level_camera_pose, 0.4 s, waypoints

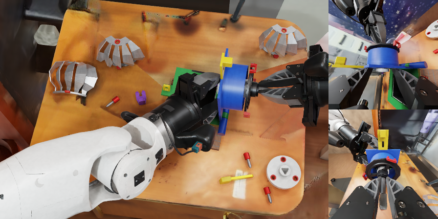R 183 753 355, -83 54 17, 20 0 98, 12. L 96 757 359, 69 36 63, 1 86 -51, 50. Camera 924, 0 92 39, 100 0 0
R546688339417554517520500598012 L524689340569536563501586449050

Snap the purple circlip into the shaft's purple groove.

R546688339418554517520500598000 L519687336568538563501585448051
